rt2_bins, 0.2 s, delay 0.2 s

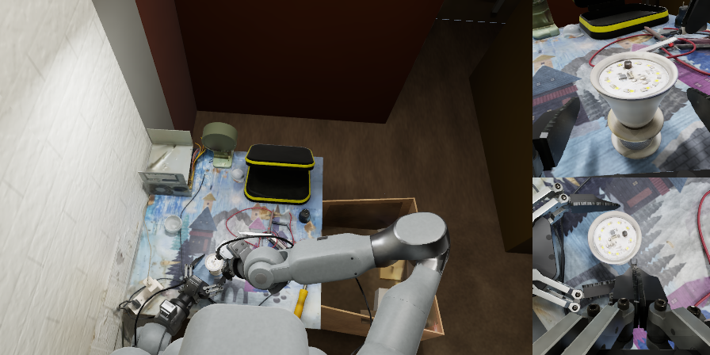R 346 96 99, 26 34 -90, 79 -62 -1, 4. L 362 135 39, 84 -45 -31, -47 -88 -1, 87. Camera 9 -17 1295, 47 1 -88, 7 -100 2

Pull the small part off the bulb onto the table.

0 128 113 108 133 124 137 255 128 128 128 127 128 129 1
